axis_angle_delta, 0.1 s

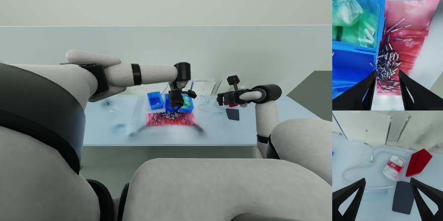R 511 -296 108, 74 -10 -66, 3 -98 18, 89. L 465 11 74, 1 -1 -100, -99 -15 -1, 44. Base. Camera 66 60 460, 70 1 -72, 1 -100 0

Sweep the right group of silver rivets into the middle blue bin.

right position: 0.0 0.0 0.0; rotation: 0.57 0.75 0.34 0.2
left position: -0.9 -0.5 -1.2; rotation: 0.18 0.67 -0.72 0.8; gripper: 4.5
base: 0.0 0.0 0.0
